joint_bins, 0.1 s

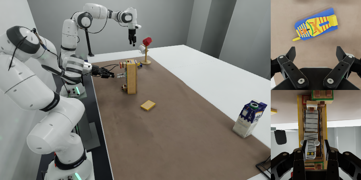R joints -33 -34 105 -125 -51 132 -57, 308 106 155, 92 -10 -39, 12 99 4, 36. L joints 7 15 5 -87 -1 102 11, 619 572 239, -1 0 -100, 7 -100 0, 87. Camera 146 -903 647, 28 80 -53, 95 -33 0

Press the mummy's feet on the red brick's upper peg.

128 128 128 128 127 129 128 106 128 128 128 128 128 128 128 252
